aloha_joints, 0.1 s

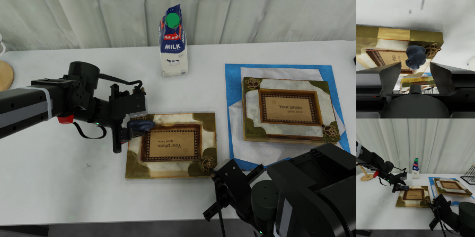R joints 22 138 26 84 -15 -9, 338 -71 29, 68 57 -46, -65 76 -1, 0. L joints -5 135 86 -26 36 73, 450 110 55, 13 -64 -76, 99 15 5, 51. Camera 152 -5 702, 44 3 -90, 3 -100 -2
[-0.092, 2.362, 1.507, -0.460, 0.626, 1.278, 0.61, 0.383, 2.416, 0.451, 1.470, -0.268, -0.156, 0.00]

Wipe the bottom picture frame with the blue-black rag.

[-0.090, 2.371, 1.510, -0.466, 0.619, 1.281, 0.10, 0.383, 2.431, 0.450, 1.428, -0.256, -0.157, 0.00]
